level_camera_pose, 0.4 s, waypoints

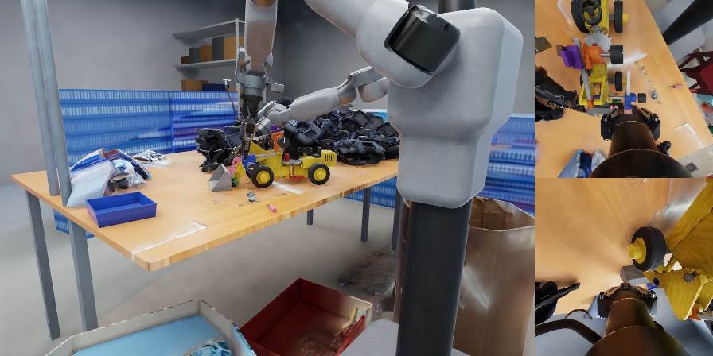R -162 242 1216, -69 57 -45, 38 -24 -89, 0. L -72 182 1070, -14 99 -2, 23 1 -97, 20. Camera 295, 0 23 97, 100 0 0
R460560554431557455538476411000 L482545517486599498523501403020

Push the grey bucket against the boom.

L481545520486599498523502403000
